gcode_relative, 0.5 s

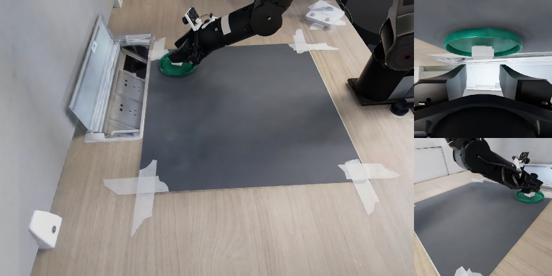R 416 -136 41, 82 -27 -51, 31 95 -1, 41. Camera 377 412 430, -2 -60 -80, -100 7 -2

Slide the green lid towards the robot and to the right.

G91 G1 X2.3 Y0.6 Z-0.3 A7.8 B22.7 C1.5 S71.0
